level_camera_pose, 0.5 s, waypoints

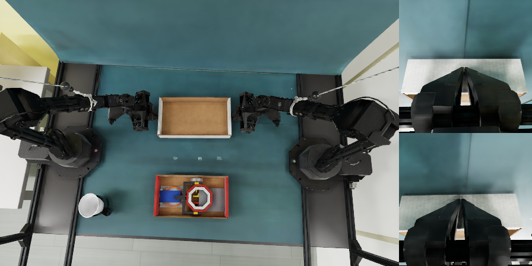R 141 994 309, -50 87 -1, -2 -2 -100, 0. L -172 991 312, 51 86 -1, -1 2 100, 0. Camera 1026, 0 97 24, 100 0 0
R535749327450587499498498400000 L457748328551586499499502600000

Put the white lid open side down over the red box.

R534724326425566502497499400000 L460724328575566497503501600000
